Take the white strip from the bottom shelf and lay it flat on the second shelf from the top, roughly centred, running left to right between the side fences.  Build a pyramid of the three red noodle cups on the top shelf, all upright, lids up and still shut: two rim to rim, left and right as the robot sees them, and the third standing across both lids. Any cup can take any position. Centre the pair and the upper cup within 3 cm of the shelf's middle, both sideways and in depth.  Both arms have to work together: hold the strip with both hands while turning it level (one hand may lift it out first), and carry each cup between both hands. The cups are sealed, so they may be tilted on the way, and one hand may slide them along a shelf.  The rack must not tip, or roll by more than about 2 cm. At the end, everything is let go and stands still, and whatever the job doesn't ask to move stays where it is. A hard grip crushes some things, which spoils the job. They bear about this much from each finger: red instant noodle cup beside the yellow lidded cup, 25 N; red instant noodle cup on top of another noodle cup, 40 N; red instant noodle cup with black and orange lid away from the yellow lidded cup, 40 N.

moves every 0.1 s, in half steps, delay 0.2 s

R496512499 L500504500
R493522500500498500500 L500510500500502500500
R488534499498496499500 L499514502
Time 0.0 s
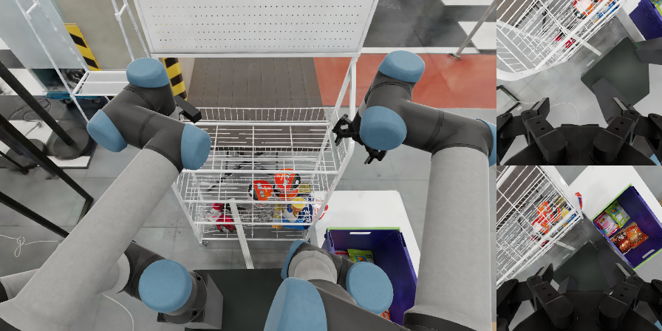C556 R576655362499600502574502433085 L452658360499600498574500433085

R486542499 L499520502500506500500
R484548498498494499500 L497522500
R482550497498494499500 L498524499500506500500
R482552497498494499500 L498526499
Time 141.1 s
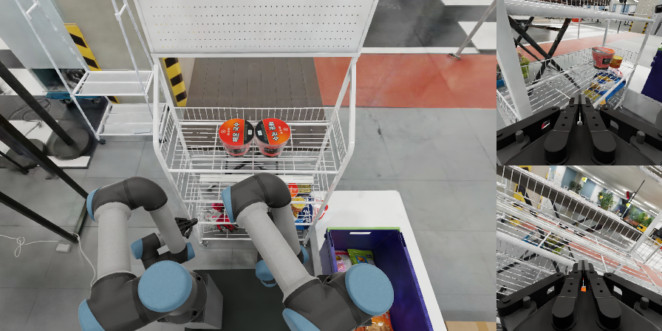C556 R526781376511521597590456499001 L436817375574533558564491423001

R513536500496502492499 L519550502499498494499
R513536500496502492499 L519550502
R514536498497502490499 L520550500
R511530498498502493499 L517542501500498497499
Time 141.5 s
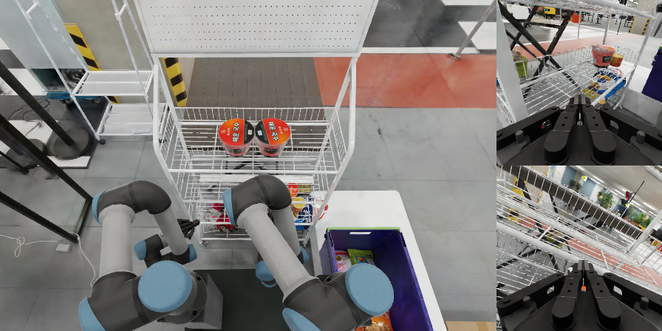C556 R527784376512521597589454499001 L438821376575532558564490424001

R511530498498502493499 L520540500
R513532500498504493499 L523538503500500497499
R514534501499504492499 L529538505
R514536501499504492499 L532540504500500497499
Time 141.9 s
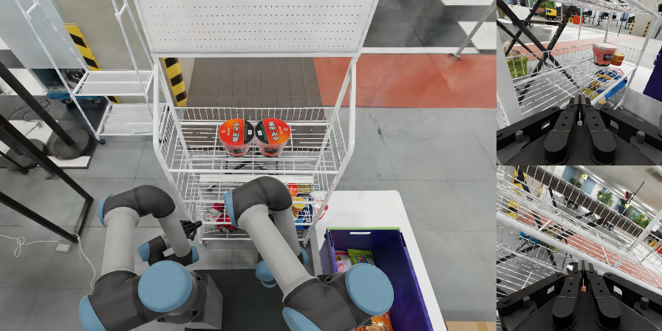C556 R528788376514521597587451498001 L440826376574531559564489424001

R516536502497504490499 L534540505
R516536502497504490499 L535542507500498497499
R516536502497504490499 L535542507
R512530501498502493499 L529534505
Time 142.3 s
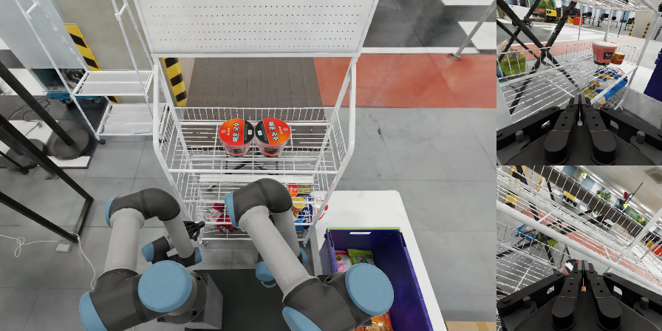C556 R529791377516521597586449497001 L443830377575530559564489424001

R513528503498502493499 L531530506
R513528503498502493499 L532526507500500497499
R515528504499502492499 L537524511
R516530505499502492499 L542524512
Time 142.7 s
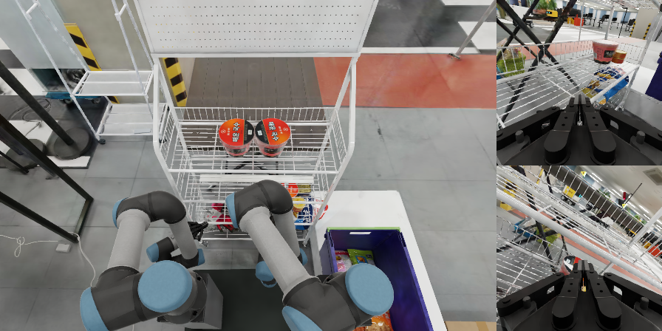C556 R531794377517521596584446497001 L447834378575530560565488425001

R518530506499502492499 L543524513501500498499
R518532506499502492499 L545526514
R518532506499502492499 L545526514501500498499
R515526504498502493499 L537522511
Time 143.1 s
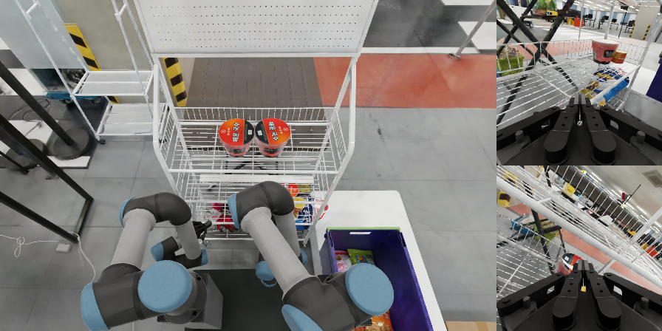C556 R532797378519520596582443496001 L451837380575529560565488425001

R515526504498502493499 L537520511
R516526505498502493499 L537518511501500498499
R515526507498502493499 L540518513
R517526508498502493499 L542518514
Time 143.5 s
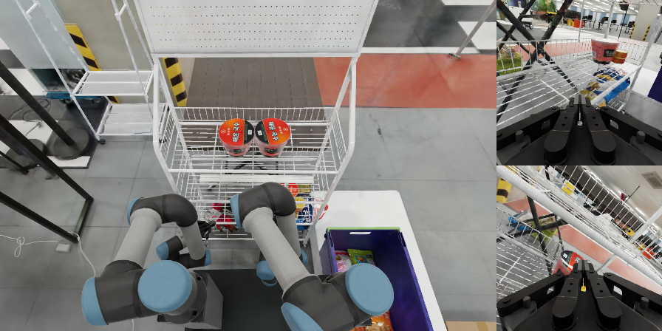C556 R534800379520520596581441496001 L455839382575528560565488425001

R517528508498502493499 L543518516502500497499
R518528509498502493499 L545518517
R520528507498502493499 L545518517
R516524505498502493499 L537514514
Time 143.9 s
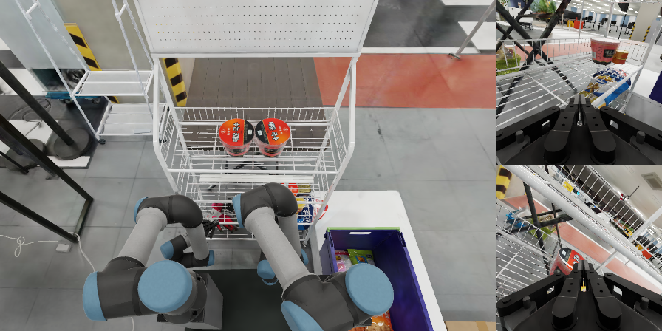C556 R536802380521520596579439495001 L461841384575527560565488425001

R516522505498502493499 L537514514
R517522508498502493499 L537512514
R517522508498502493499 L542512514
R518524509498502493499 L543512516500500497499
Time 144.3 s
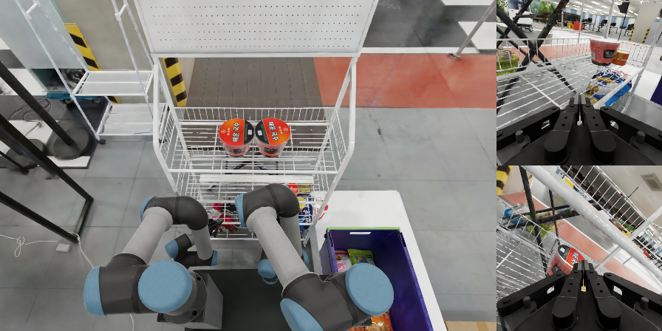C556 R537804381522519595577437495001 L465842386575526560565488425001

R520524510498502493499 L545512517
R520524510496502492499 L545512517
R520524510496502492499 L545512517
R517522508496500495499 L537510514
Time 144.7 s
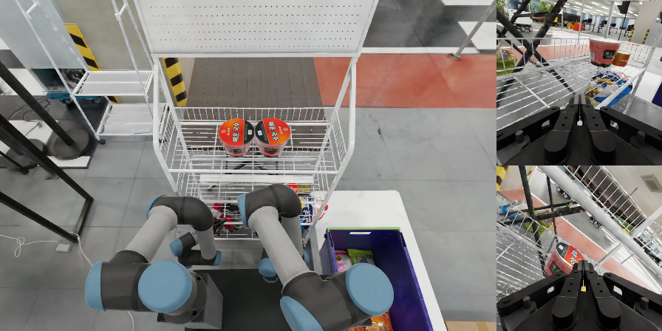C556 R539807383524519595575434494001 L470843389575526560565487425001

R517522508496500495499 L537510514
R517522508496500495499 L539508515
R518522509496502495499 L541508516
R518522509496502495499 L542508517
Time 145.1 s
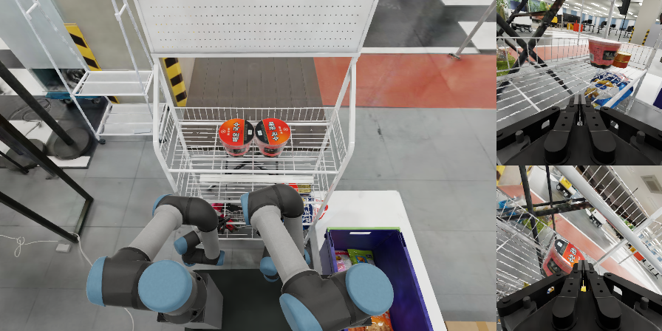C556 R541808384525520595574433495001 L475844391576525560565487425001

R520522510496502495499 L544506518
R520522510495502494499 L545506520
R520522510496500492499 L545506520
R517520508496500495499 L536506515
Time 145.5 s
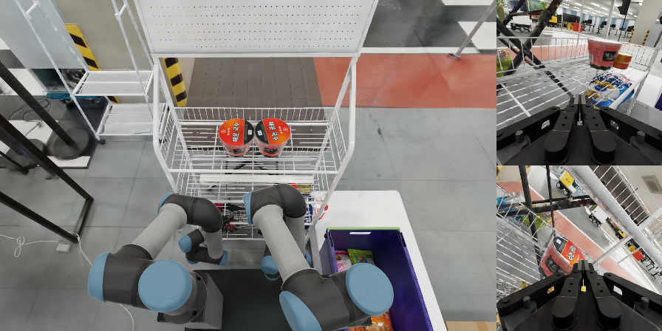C556 R543810386526520595572431495001 L479844393576525560565487425001

R517520508496500495499 L536506515499498502499
R518520506496500495499 L538506516
R520520507496502495499 L539504518
R520520510496502495499 L543502520496498502499
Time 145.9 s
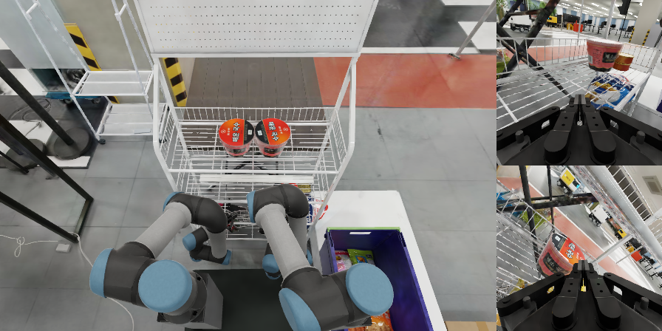C556 R545812387526520594571429496001 L484844396575525561565487425001

R520522510496502495499 L546500522
R520522510495502494499 L546500525
R520522510495500494499 L546500525
R517518508496500495499 L538500519
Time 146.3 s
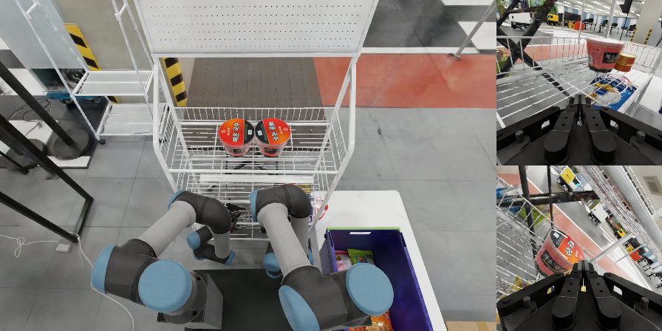C556 R547814389527520594569428496001 L488845398575527561566487426001

R517518508496500495499 L539498522499500502499
R517518508496500495499 L539496522
R518520509496500495499 L542496524498500503499
R518520509496502495499 L543496526
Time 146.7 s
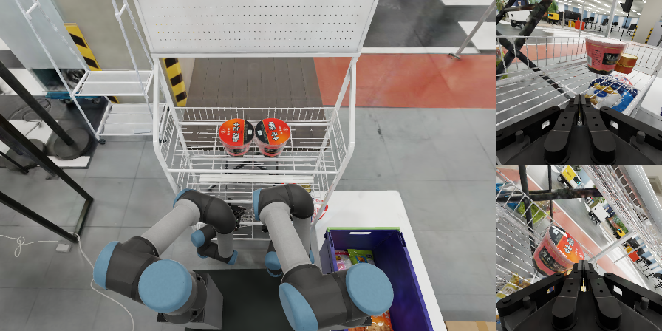C556 R549815391528521594567426496001 L494844400574527561566486426001

R520522510496502495499 L546496525496500505499
R520522510495502494499 L546496525
R520522510495500494499 L546496525
R517518508496500495499 L538498519
